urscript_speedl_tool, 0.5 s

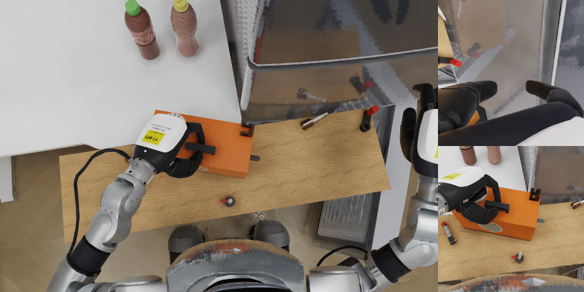R 374 610 220, 1 60 80, -4 -80 60, 38, tips -19 96 190, -19 147 198, -18 100 111, -38 101 108, -57 106 101. L -41 753 156, 66 75 0, 16 -14 98, 16, tips 10 106 187, 12 137 192, 12 102 112, 31 108 109, 50 113 101. Camera 891, 0 98 21, 100 0 0

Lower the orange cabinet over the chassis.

speedl(in_tool([0.000, 0.000, 0.000, 0.00, 0.00, 0.00]), a=5) # right
rq_move(156) # right
set_thumb([0.000, 0.000, 0.000]) # right
set_index([0.000, 0.000, 0.000]) # right
set_middle([0.000, 0.000, 0.000]) # right
set_ring([0.000, 0.000, 0.000]) # right
set_little([0.000, 0.000, 0.000]) # right
speedl(in_tool([0.008, -0.001, 0.008, 0.00, 0.00, 0.00]), a=5) # left
rq_move(255) # left
set_thumb([0.000, 0.000, 0.000]) # left
set_index([0.000, 0.000, 0.000]) # left
set_middle([0.000, 0.000, 0.000]) # left
set_ring([0.000, 0.000, 0.000]) # left
set_little([0.000, 0.000, 0.000]) # left
